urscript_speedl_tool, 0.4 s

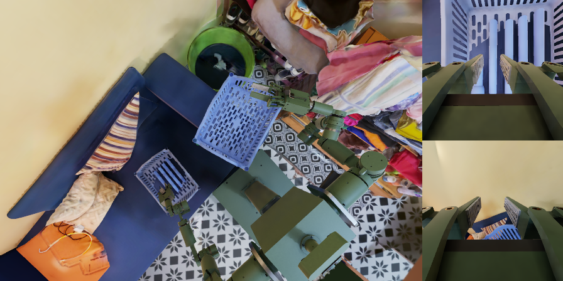R 171 830 232, -96 0 27, 22 58 79, 48. L -345 1558 -272, -33 90 27, 76 8 64, 33. Camera 1640, 0 100 4, 100 0 0

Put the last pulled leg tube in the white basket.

speedl(in_tool([0.000, 0.000, 0.000, 0.00, 0.00, 0.00]), a=5) # right
rq_move(105) # right
speedl(in_tool([0.106, -0.020, -0.260, 0.01, 0.00, 0.00]), a=5) # left
rq_move(116) # left
